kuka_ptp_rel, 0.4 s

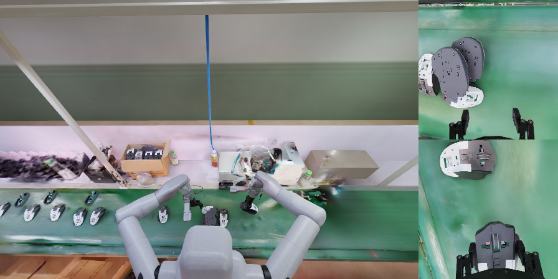R joints 107 43 -130 -86 48 31 58, 419 -239 111, -12 17 -98, 98 -13 -14, 63. L joints -87 41 93 -93 -2 -34 -79, 389 109 138, -11 -18 -98, -5 98 -17, 69. Camera -73 -7 1254, 70 2 -71, 1 -100 -2

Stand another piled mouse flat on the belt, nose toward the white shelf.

R: PTP_REL {A1 -8.42, A2 9.15, A3 11.68, A4 -1.15, A5 17.74, A6 28.36, A7 -23.48}
R: GRIP(22.5)
L: PTP_REL {A1 -7.65, A2 -26.29, A3 13.38, A4 20.26, A5 -9.20, A6 -7.12, A7 -0.04}
L: GRIP(70.0)
